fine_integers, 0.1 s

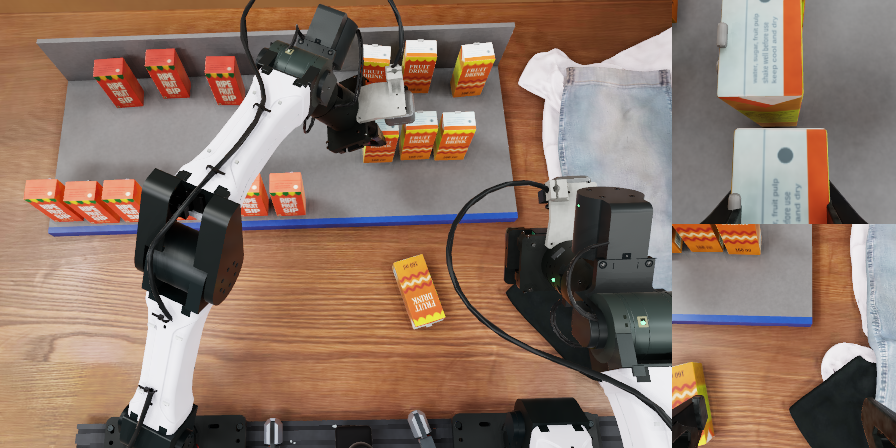R 240 -242 209, 56 1 -83, 2 -100 0, 68. L 444 -52 105, 3 -58 -82, -100 -3 -2, 29. Camera 38 2 901, 31 1 -95, -1 -100 -2
24037,-24201,20926,-29932,-296,-9247,6820,44365,-5245,10539,19020,-18560,6253,2908

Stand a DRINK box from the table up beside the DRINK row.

24041,-24196,20936,-29912,-304,-9260,6874,44420,-5508,11360,18580,-18418,6556,2224
